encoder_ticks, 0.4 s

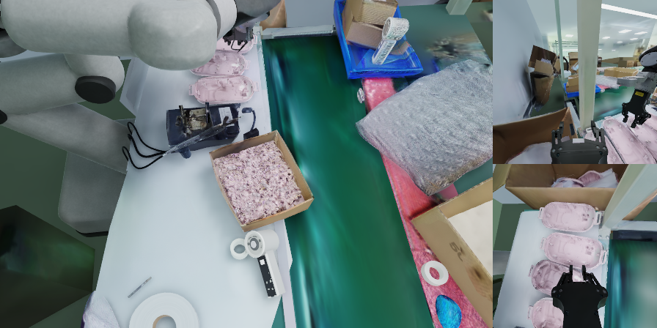R joints 90 13 -116 -74 67 28 39, 385 86 67, -18 47 -86, 98 8 -16, 23. L joints 36 11 -31 -123 -18 15 -38, 366 320 166, 93 -28 -24, -29 -96 0, 69. Camera 366 -714 790, 3 46 -89, 100 -7 -1
3067,2200,724,1204,2814,2370,2497,23,2458,2174,1697,647,1842,2215,1620,69

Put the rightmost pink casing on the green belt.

3080,2109,662,1395,2723,2237,2728,24,2458,2174,1697,647,1842,2215,1620,69
